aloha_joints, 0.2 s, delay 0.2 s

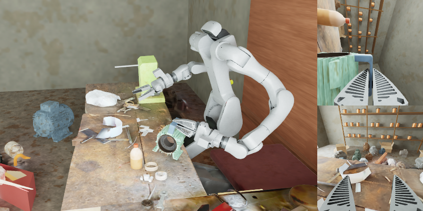R joints -143 4 9 -165 4 -24 6, 354 -266 168, 93 -2 -37, -1 -100 3, 119. L joints 123 28 -27 -104 -97 51 -58, 309 233 181, 72 -65 25, -19 16 97, 8. Camera 923 1685 844, -32 -88 -34, -94 34 0
[2.139, 0.493, -0.471, -1.818, -1.687, 0.885, -1.013, 0.07, -2.501, 0.064, 0.151, -2.886, 0.065, -0.411, 0.102, 0.99]

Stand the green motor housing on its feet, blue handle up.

[2.363, 0.200, -0.520, -2.202, -1.851, 0.691, -0.586, 0.00, -2.501, 0.064, 0.151, -2.886, 0.065, -0.411, 0.102, 0.99]
